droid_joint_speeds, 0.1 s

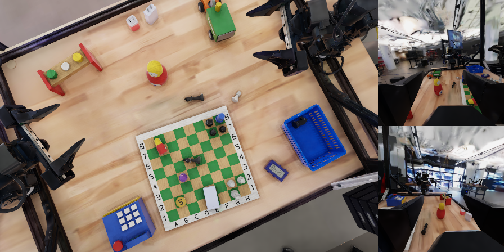R joints -6 15 1 20 8 -6, 50 -213 227, 24 96 14, 96 -26 10, 80. L joints 8 11 2 16 -1 9, 39 214 225, 16 -98 12, -97 -18 -14, 80. Camera -115 16 704, 10 -5 -99, -42 -91 0

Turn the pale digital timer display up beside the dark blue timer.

[0.00, 0.00, 0.00, 0.00, 0.00, 0.00, 0.00, -0.43, 0.73, 0.23, 0.07, -0.01, -0.10, 0.00]
